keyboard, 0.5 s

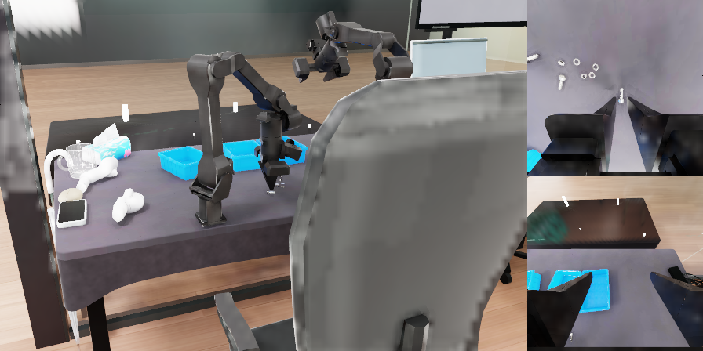R 165 251 1564, -28 66 70, 93 1 36, 85. L 21 493 1235, 0 100 0, 21 0 -98, 16. Camera 521, 0 35 94, 100 0 0

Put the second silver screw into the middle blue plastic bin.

L> d4 f10 w1
